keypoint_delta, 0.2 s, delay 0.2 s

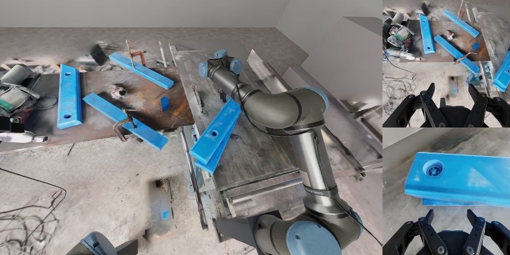R 325 680 708, 40 89 -21, -48 0 -88, 88. L -404 303 159, 3 89 46, 98 -12 17, 88. Camera 705, 8 84 54, 100 -9 0

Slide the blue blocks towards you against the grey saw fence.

R509510495500501499500501499 L514509506506496499507502501
